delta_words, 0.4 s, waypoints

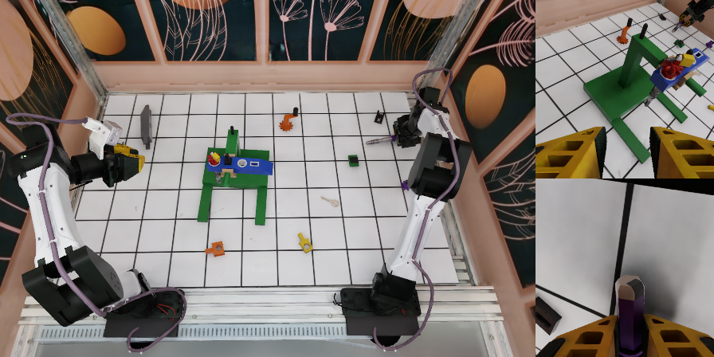R 444 946 698, -1 92 39, 18 38 -91, 15. L -299 684 445, 69 47 55, 70 -25 -67, 28. Camera 967, 1 87 49, 100 -1 0

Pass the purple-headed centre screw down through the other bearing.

R left 18 up 57 near 1 tipaway 1 ccw 2 tipright 2 close 15 L right 0 tipaway 0 open 1
